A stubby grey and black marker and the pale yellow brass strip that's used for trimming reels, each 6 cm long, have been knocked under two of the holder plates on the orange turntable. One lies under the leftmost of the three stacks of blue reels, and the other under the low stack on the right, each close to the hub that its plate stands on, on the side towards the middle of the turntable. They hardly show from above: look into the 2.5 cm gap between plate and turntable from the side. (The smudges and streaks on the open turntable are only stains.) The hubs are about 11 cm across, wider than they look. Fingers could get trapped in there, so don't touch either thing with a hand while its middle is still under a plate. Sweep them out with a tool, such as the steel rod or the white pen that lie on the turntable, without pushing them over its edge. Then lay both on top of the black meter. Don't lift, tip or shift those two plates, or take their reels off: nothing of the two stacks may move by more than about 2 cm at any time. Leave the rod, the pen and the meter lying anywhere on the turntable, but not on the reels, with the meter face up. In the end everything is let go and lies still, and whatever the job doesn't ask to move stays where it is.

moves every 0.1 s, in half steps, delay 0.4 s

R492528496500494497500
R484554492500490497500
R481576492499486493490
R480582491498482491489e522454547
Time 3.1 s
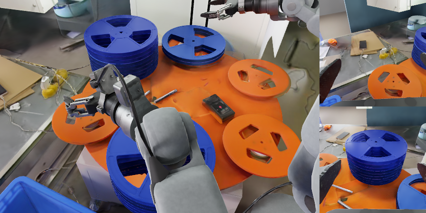C546 R536609480412531535537500593101e675620405 L451606372434526570572498569100e530620239

R481580495498480491492e516450556
R490560497498486491500
R489558496499486493486
R481558495502482493486
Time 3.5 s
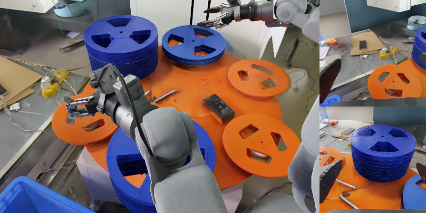C546 R532618477410532528529498596096e675618407 L451606372434526570572498569100e530620239

R482576497500480490489
R487550500499488493500
R487550500501488494486
R482560494501482494486
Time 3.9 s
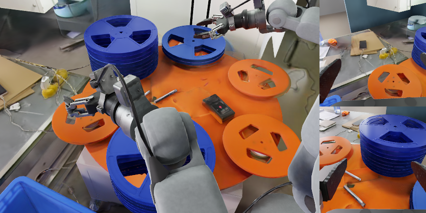C546 R529630476408537517517497599084e676612415 L451606372434526570572498569100e530620239

R480574498498480491490
R487548503501488494500
R487548503501488494486
R482560494499482493486
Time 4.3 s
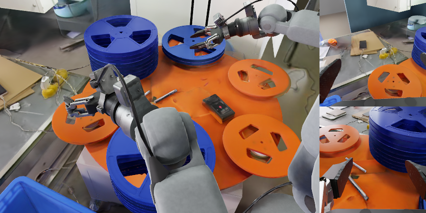C546 R526642474409541506505497600070e672611420 L451606372434526570572498569100e530620239

R479572496499480493490
R484548500499488496500
R486550501499488496489
R483560495501482494489
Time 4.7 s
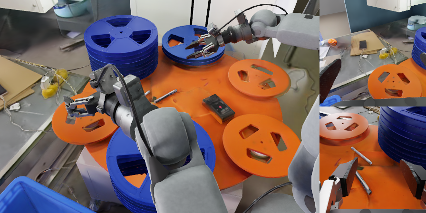C546 R523654472411545495493497600057e666612425 L451606372434526570572498569100e530620239

R479574496499482493492
R486550501499488493500
R486548501499488493500
R484558500501482494500
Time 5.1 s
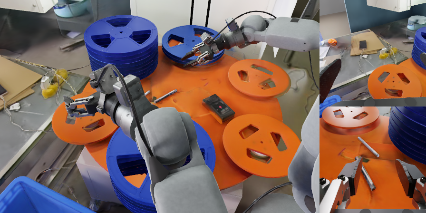C546 R520665471414549485481497598046e657614429 L451606372434526570572498569100e530620239

R481568495499482493500
R488552502499490493500
R491540505499492496500
R494538502500492497500
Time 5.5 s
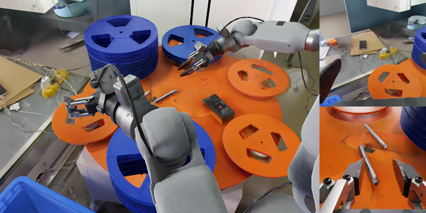C546 R517677470419552475469498595041e645615432 L451606372434526570572498569100e530620239

R493536501
R496530501499496498500
R496524498
R494518502500498497500
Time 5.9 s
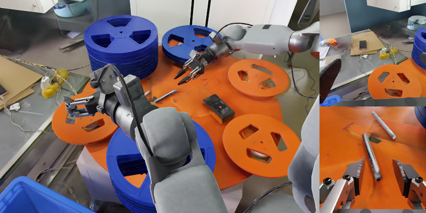C546 R515687469423555468461500592041e633616433 L451606372434526570572498569100e530620239

R496516501
R494512499500496500500
R496514498
R496514501499498498500
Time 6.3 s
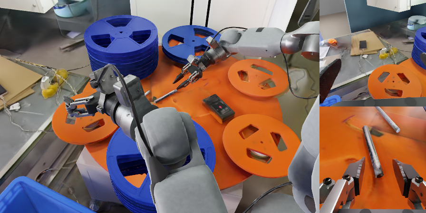C546 R514693468425556465459500591041e626617434 L451606372434526570572498569100e530620239

R497510500
hold
hold
hold
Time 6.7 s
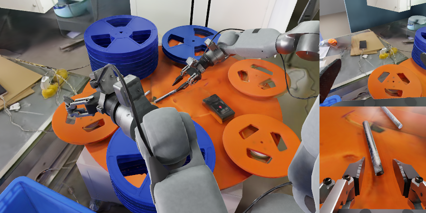C546 R513696468426556464457501590041e622616434 L451606372434526570572498569100e530620239

hold
hold
hold
hold
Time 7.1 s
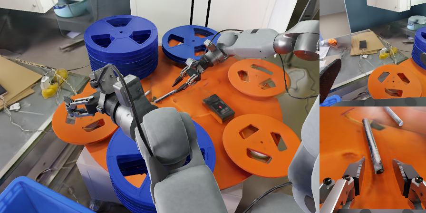C546 R513697468426557464457501590041e620616434 L451606372434526570572498569100e530620239

R496510498
R493520498
R495522497
R500520500
R502514503502500499490
R501510502500500500490
R501506502500500500461
R503506500499502498466
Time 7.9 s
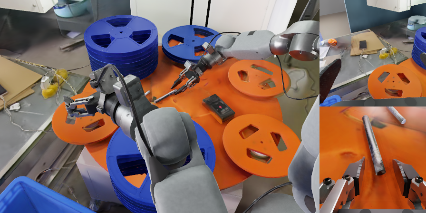C546 R512700468426556463456501590041e616616434 L451606372434526570572498569100e530620239

R504506502500502497478
R506506501502500499486
R507506502500500500486
R507506502499500498486
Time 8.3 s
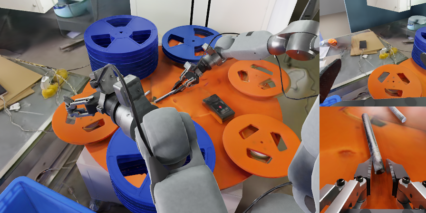C546 R511701468426556463456501590018e614615433 L451606372434526570572498569100e530620239

R507496502
R510486503
R534474498497504510490
R556468494492506519490
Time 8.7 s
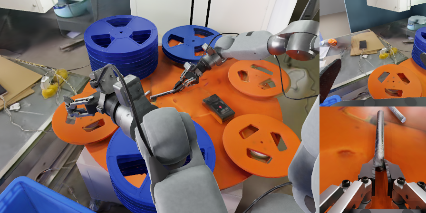C546 R511701468426556463456500590014e615616433 L451606372434526570572498569100e530620239

R558484492493504513490
R550484489494504515490
R543476484492504519490
R554488488491504515490
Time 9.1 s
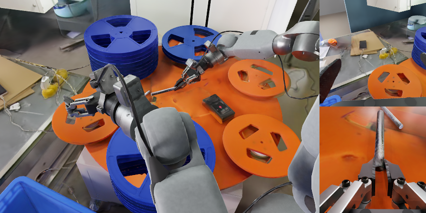C546 R515696468423552463457500590014e621617433 L451606372434526570572498569100e530620239

R532494495496504508490
R524496499498504507490
R526494500496502508490
R531498501497502505490e520496502
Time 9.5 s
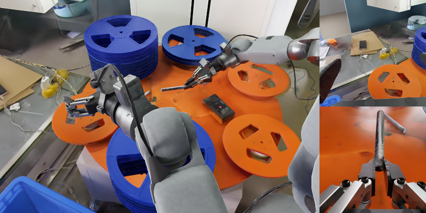C546 R524692465417541463459500591014e632620430 L451606372434526570572498569100e530620239

R527500504498504504490e520494502
R524504499500502503490
R519502498497502502490
R520500499497502502490
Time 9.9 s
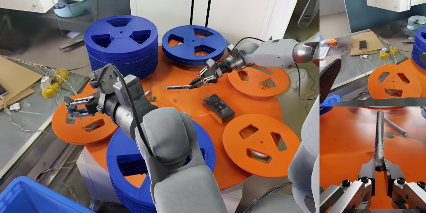C546 R529690465414535463461500592014e636621428 L451606372434526570572498569100e530620239

R521498504498502504490
R518500503
R511502504
R507502502
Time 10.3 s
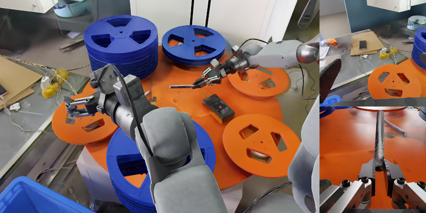C546 R532690464413532464462500592014e639620428 L451606372434526570572498569100e530620239

R507502502
R507502502
R504500502
hold
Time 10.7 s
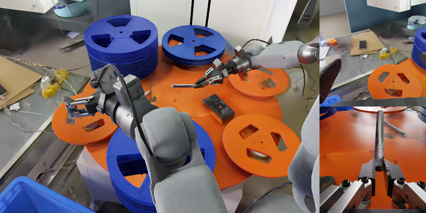C546 R534690465412531464462500592014e639620428 L451606372434526570572498569100e530620239

hold
hold
R506490475502494499490
R511482450503488495490
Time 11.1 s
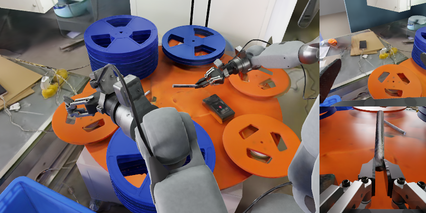C546 R535690465412531464462500593014e641620428 L451606372434526570572498569100e530620239

R516486431507480492490
R518490419507474492490
R517494422507476492490
R517500425508476491490
R519506424507476489490
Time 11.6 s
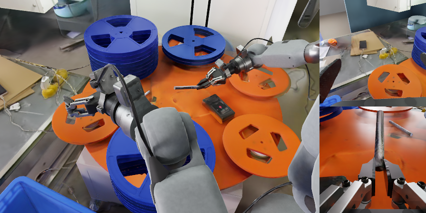C546 R537688459415534460458500591014e646619427 L451606372434526570572498569100e530620239

R517508425505478491490e523478513
R517514425508478491490e516480513
R517520422508476491490
R511518424505476491490
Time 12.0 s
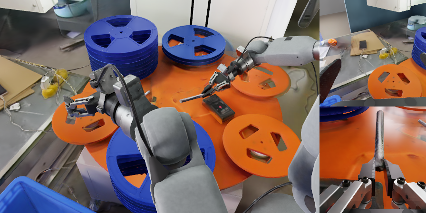C546 R541687445425541449443498582014e653616428 L451606372434526570572498569100e530620239

R510526428507476489490
R505528432508476491490
R498524433507478492490
R485526433503484495490
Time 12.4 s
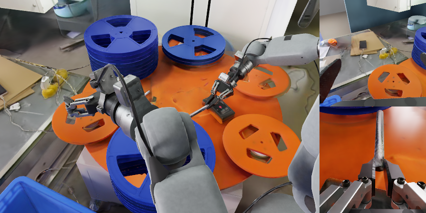C546 R544691430436549440431499573014e656614429 L451606372434526570572498569100e530620239

R475526433503488498490
R480516455502494499490e484504502
R470506460e486504501
R461504457
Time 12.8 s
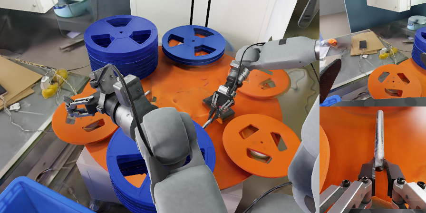C546 R546697417450556434421501561014e654615429 L451606372434526570572498569100e530620239

R457502450
R456500445
R455500446
R465500453
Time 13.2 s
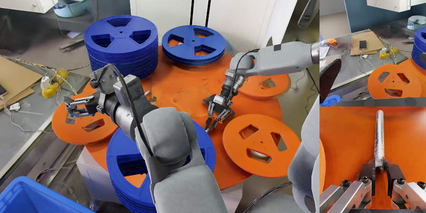C546 R542701408452558434419501559014e651617428 L451606372434526570572498569100e530620239

R472500461
R470500465
R466500486
R468500515
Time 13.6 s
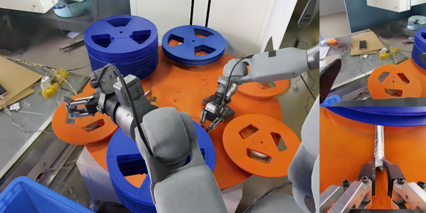C546 R534701398452557433419501559014e647620426 L451606372434526570572498569100e530620239

R465500536
R461500534
R457500526
R455500523
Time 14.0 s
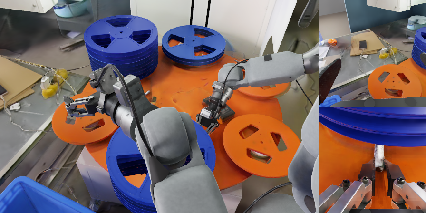C546 R528701393453557433419501558014e644622425 L451606372434526570572498569100e530620239

R454500516
R453500512
R451500506
R451500503
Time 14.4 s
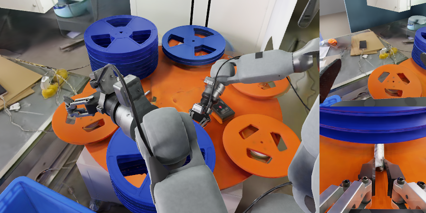C546 R521701399453557433419501558014e636623426 L451606372434526570572498569100e530620239

R455500508502508499490
R461500516502516499490
R464500519501518502490
R466500512500518500490
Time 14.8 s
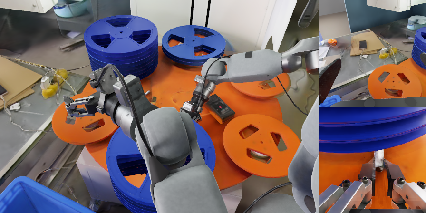C546 R512701400452557433419501558014e628624425 L451606372434526570572498569100e530620239

R473500514500526500490
R482500519500532500490
R493502521498534501490
R493500523500536500490
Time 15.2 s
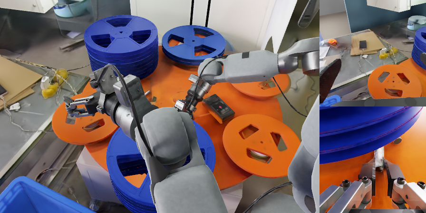C546 R505701404446558439426501567014e626625424 L451606372434526570572498569100e530620239

R493500521500536500490
R491500520500536500490
R489500519498538501490
R485500517498538501490
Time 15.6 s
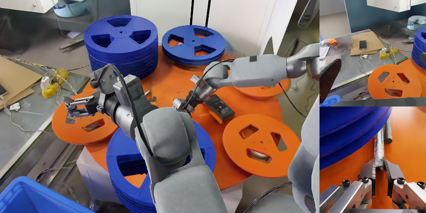C546 R500701409433557453443501582014e633627420 L451606372434526570572498569100e530620239

R485500510497532500490
R483500511499530498490
R491478502500518500490e512514467
R502456486
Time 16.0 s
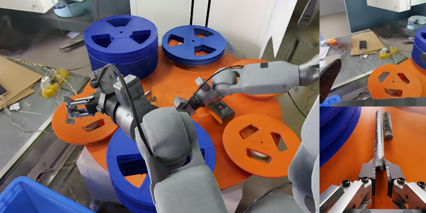C546 R497701415422557474468500595014e640630414 L451606372434526570572498569100e530620239

R499462493
R497482500
hold
hold
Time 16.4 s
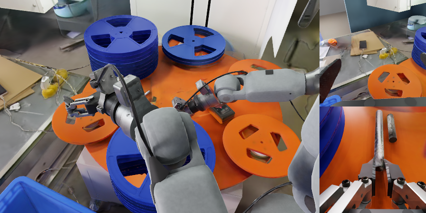C546 R496699417420558487484501599014e643633407 L451606372434526570572498569100e530620239

hold
R515490506501508502490
R527480512502518506490
R538474513502528509490
